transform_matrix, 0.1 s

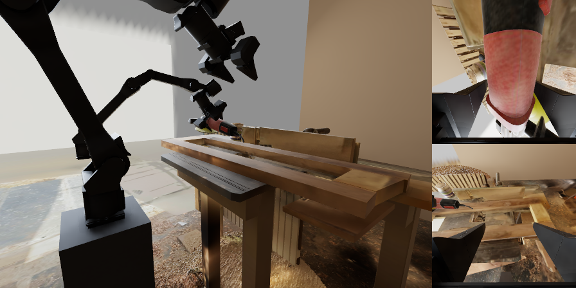R 349 -283 286, 78 0 -62, -1 -100 -1, 86. L 585 167 116, 64 19 -75, -77 10 -63, 74. Camera -35 -710 216, 57 80 -19, 82 -58 0
right matrix: 0.622 -0.010 0.783 0.349 -0.013 -1.000 -0.002 -0.283 0.783 -0.009 -0.622 0.286; gripper: 0.086
left matrix: 0.041 -0.771 0.636 0.585 -0.977 0.103 0.188 0.167 -0.210 -0.629 -0.749 0.116; gripper: 0.074

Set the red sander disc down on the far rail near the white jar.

left matrix: 0.055 -0.764 0.642 0.602 -0.977 0.092 0.193 0.177 -0.207 -0.638 -0.742 0.111; gripper: 0.034
